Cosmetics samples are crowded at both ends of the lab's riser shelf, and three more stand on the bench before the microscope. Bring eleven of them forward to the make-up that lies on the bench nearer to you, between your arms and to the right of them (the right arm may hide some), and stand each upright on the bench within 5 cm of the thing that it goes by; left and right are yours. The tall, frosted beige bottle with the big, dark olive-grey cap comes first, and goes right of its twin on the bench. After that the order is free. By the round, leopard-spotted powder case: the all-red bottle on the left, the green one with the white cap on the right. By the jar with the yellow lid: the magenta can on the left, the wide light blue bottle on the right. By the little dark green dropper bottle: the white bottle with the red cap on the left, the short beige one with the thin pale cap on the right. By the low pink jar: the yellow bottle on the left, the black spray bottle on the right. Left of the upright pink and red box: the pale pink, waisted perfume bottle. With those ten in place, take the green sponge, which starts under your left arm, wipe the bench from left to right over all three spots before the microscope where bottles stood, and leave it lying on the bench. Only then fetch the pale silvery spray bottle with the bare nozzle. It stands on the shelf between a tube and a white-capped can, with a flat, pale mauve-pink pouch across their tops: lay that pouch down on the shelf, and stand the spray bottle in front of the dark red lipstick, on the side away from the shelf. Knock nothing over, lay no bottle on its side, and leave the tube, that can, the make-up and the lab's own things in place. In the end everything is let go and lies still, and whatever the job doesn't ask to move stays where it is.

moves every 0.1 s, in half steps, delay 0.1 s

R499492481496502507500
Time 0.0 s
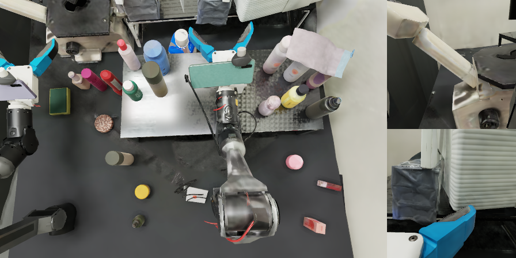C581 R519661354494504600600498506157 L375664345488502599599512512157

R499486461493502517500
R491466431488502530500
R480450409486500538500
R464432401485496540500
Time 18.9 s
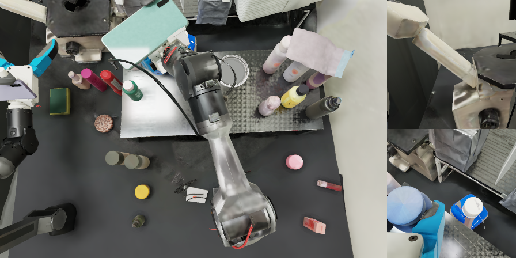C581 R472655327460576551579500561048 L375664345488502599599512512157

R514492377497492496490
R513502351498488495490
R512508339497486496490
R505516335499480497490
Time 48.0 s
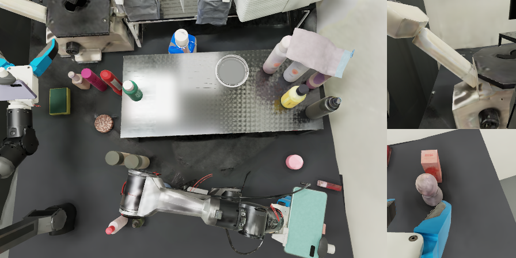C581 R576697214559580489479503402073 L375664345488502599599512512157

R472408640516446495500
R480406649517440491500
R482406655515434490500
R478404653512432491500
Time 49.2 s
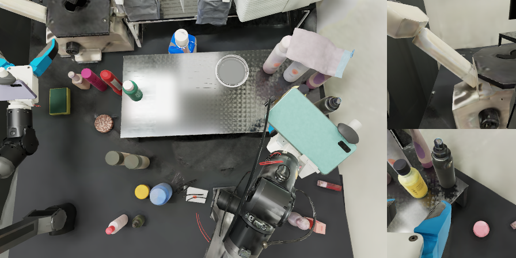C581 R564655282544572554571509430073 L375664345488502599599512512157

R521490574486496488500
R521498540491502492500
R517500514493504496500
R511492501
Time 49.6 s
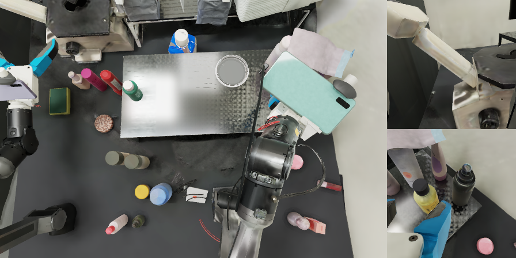C581 R566655294544574551575501434073 L375664345488502599599512512157

R507490499
R507494495
R507496495
R507496495
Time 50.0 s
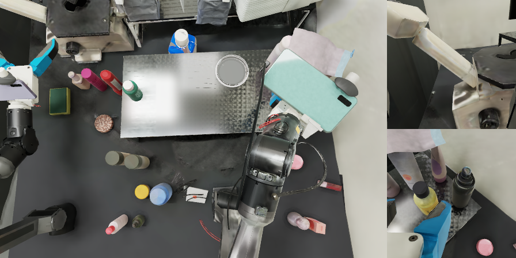C581 R566654294545573551575500434073 L375664345488502599599512512157

R504498497
hold
hold
hold
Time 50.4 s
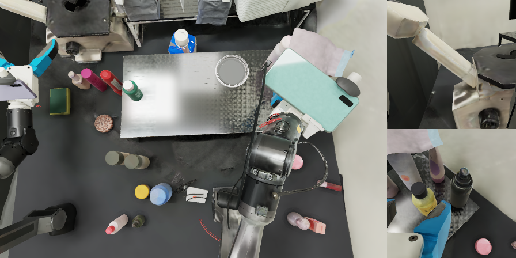C581 R567653294546573550574500433073 L375664345488502599599512512157

hold
R506512510498500503500
R514524520494500506500
R522540531491498508500
R521548540491496511500
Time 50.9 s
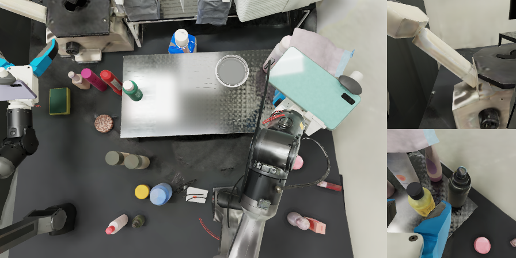C581 R569656294545576547573499432073 L375664345488502599599512512157

R520548541494496510500
R520542539497496510500
R514530533499498506500
R509520525
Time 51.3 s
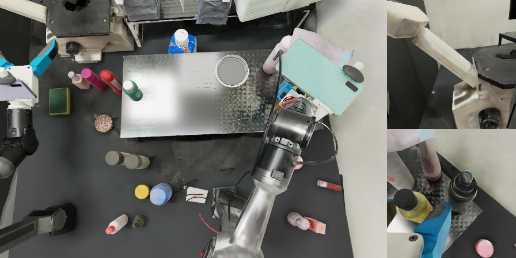C581 R573664299540581542573499432073 L375664345488502599599512512157

R504506518
R499498513
R500498509504498500492
R500498509504498500492
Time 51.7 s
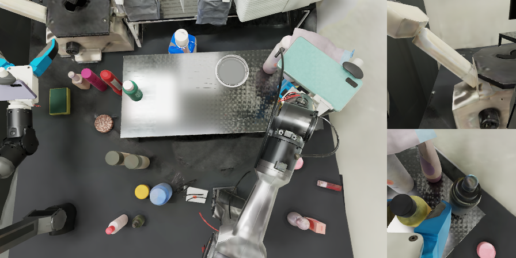C581 R574666301540582542574499432071 L375664345488502599599512512157

R498498508504498500490
R497500505503498502493
R498500503
R497502501
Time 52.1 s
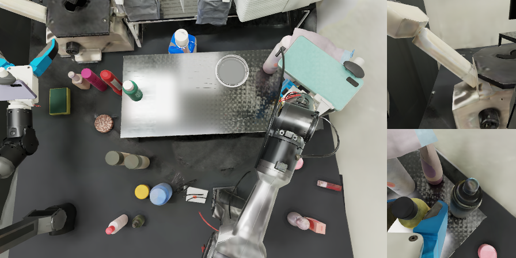C581 R574666302540581543574500433060 L375664345488502599599512512157

hold
hold
R498496499500500500492
R498494499500500500492
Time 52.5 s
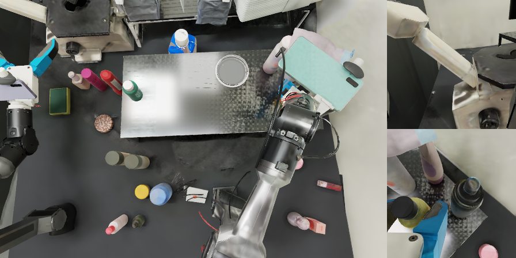C581 R574666302539581544574500433058 L375664345488502599599512512157

R498488499500500500485
R498482499500500500485
R498470499500500500485
R500458500501502498485
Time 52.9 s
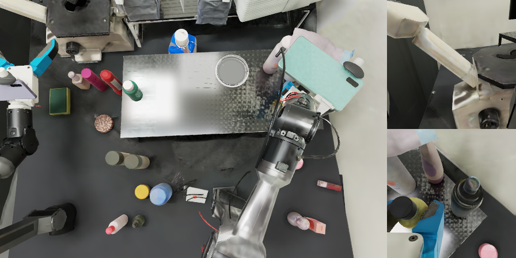C581 R573666301539582543574500433046 L375664345488502599599512512157

R502464501503500499492
R503478504501500498492
R503490504500500500492
R502492501
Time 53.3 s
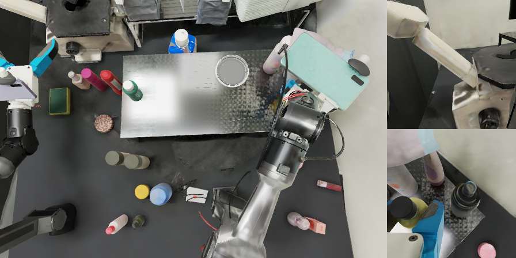C581 R573662301539581544574501433045 L375664345488502599599512512157

R503490504
R503490504
R503492502
R502496501
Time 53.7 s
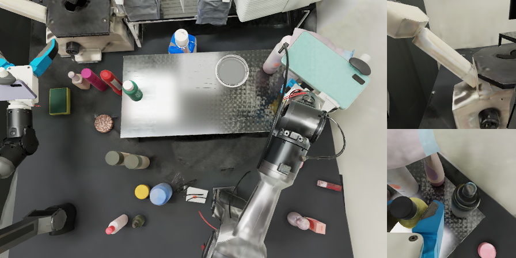C581 R573661301539581544574501433045 L375664345488502599599512512157

hold
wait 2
R494492478503502499490
R486484455505502498490
R487482413507508495490
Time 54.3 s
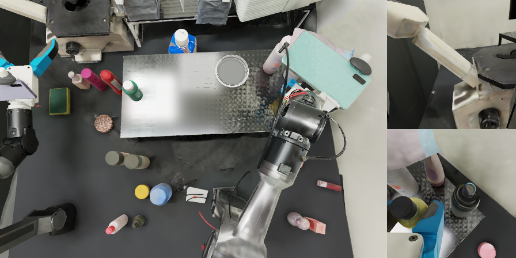C581 R573660301539581544574501433045 L375664345488502599599512512157

R490486379508514493490
R500504358507520492490
R514520349503526490490
R517548367497526494490
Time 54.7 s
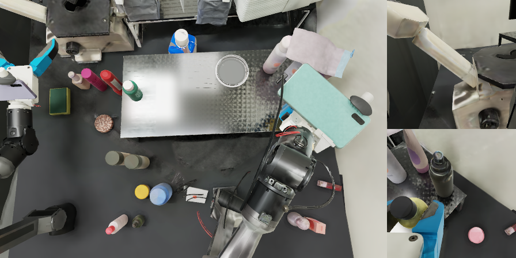C581 R572658283545577545568503427045 L375664345488502599599512512157

R515568387492524498490
R511604407491524504490
R507630419492524507490
R507644439496520507490
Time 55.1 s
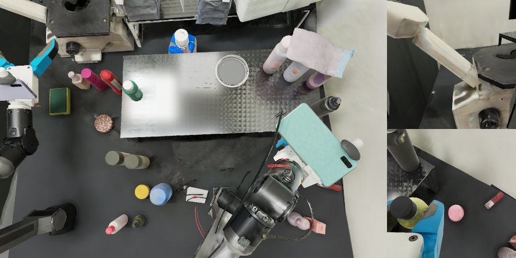C581 R573671264550579535557500418045 L375664345488502599599512512157

R508646454500518504490
R510622474503512499490
R510598490505506498490
R513568498505504496490
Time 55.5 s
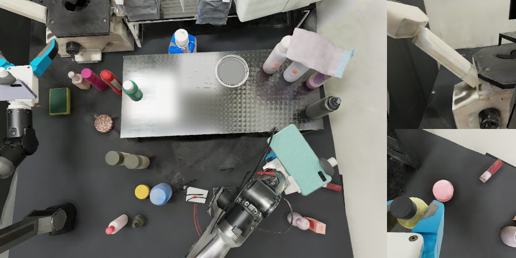C581 R572695255549583527549500413045 L375664345488502599599512512157

R512548502504500493490
R508536507505498496490
R507528504
R504518505
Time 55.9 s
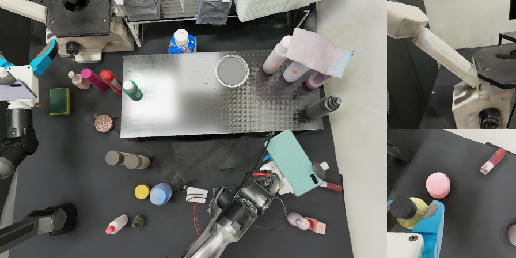C581 R573704254550582527547500412045 L375664345488502599599512512157

R502514505
R500508504501498498533
R500504504501498498533
R498502503501500498522
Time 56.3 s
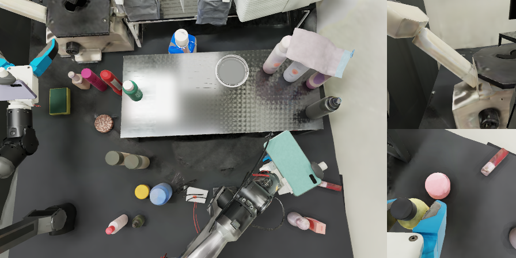C581 R574705254551582528548501412064 L375664345488502599599512512157

hold
R498504499
R498506495
R498508495
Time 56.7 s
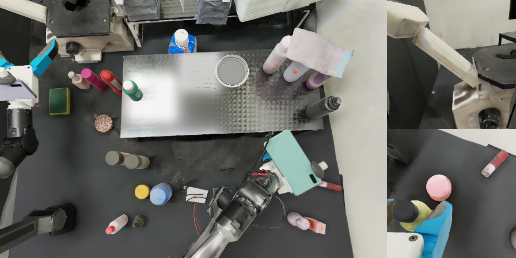C581 R574704255551581528547501412076 L375664345488502599599512512157

R498508495
R497508496
R497506498
hold
hold
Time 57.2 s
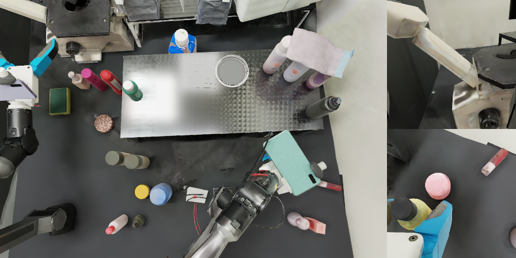C581 R574705254551581528547500412076 L375664345488502599599512512157

hold
hold
R491482495
R482462492501500503500
R472426484502498501500
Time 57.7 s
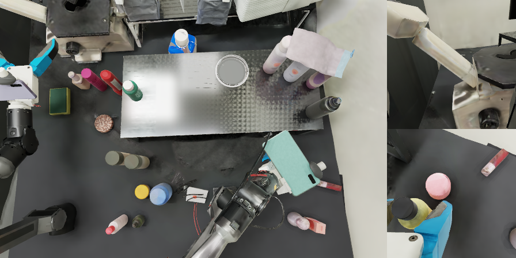C581 R573704254552581528547500412076 L375664345488502599599512512157

R465398485
R469368498507492495500
R479352509508488491500
R497346542509482489505
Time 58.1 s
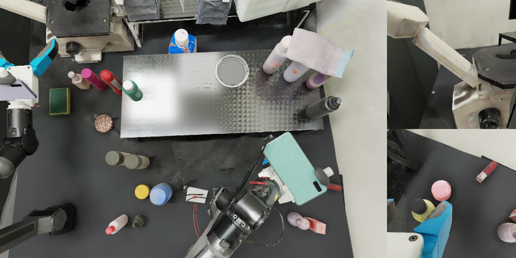C581 R570686253554578531549501413076 L375664345488502599599512512157

R512346569510478487505
R528356596510476487507
R536368612510474487505
R545392612509478489500
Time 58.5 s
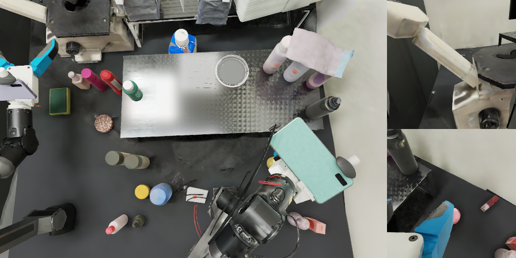C581 R573661263556571542559501419084 L375664345488502599599512512157

R551408614509480489500
R550448595505486496500
R546480577499490502500
R531496547498494503500
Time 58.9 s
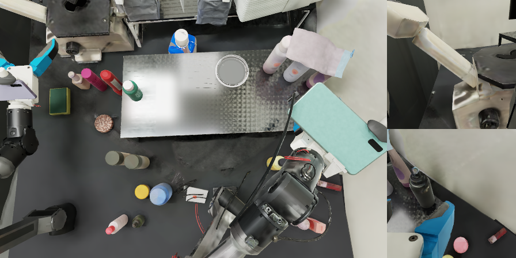C581 R581649279554568549567500426085 L375664345488502599599512512157

R515498527
R506494515
R505488512
R505488512
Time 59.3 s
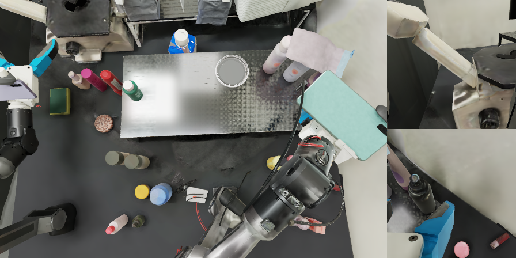C581 R583651283552570548568500427085 L375664345488502599599512512157

R503490511
R504492509
R502496505
hold
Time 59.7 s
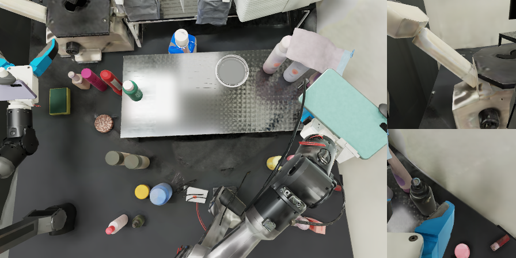C581 R584650283552570549568500427085 L375664345488502599599512512157

hold
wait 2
R510510510
R519520522
R530536533
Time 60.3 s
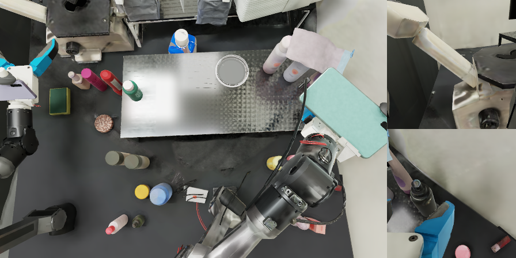C581 R585650285552569550568500427085 L375664345488502599599512512157

R531550538
R530556533
R527552529
R521540519
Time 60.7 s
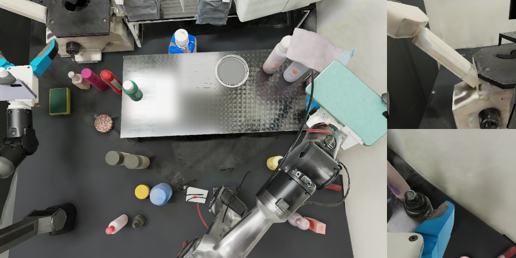C581 R590656291552569550568501427085 L375664345488502599599512512157

R515530513
R507520504498500499492
R500514500498500499492
R497512496498500499485
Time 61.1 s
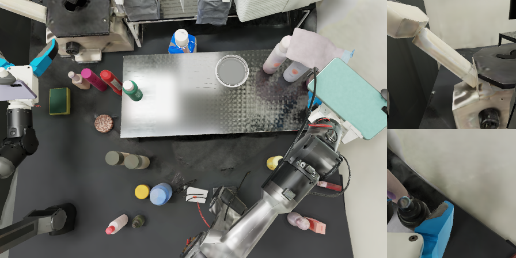C581 R593659293552569550568501427080 L375664345488502599599512512157

R497512494497500501485
R497510494497500501485
R496508495497500501491
R496508495497500501495
